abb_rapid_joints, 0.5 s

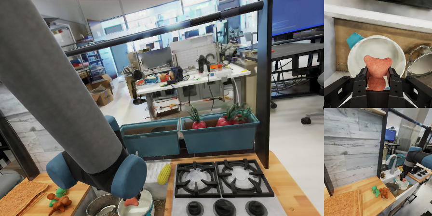R joints -198 18 60 -169 -90 152, 595 -55 165, 0 0 -100, -17 98 0, 32. Camera 246 -323 625, 90 23 -38, 17 -96 -21
MoveAbsJ [-198.3,18.3,60.4,-168.5,-89.9,151.7], vmax, fine, tool0;
g_MoveTo 31.6;

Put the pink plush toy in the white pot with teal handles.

MoveAbsJ [-198.2,26.1,49.6,-165.6,-89.9,161.9], vmax, fine, tool0;
g_MoveTo 0.3;
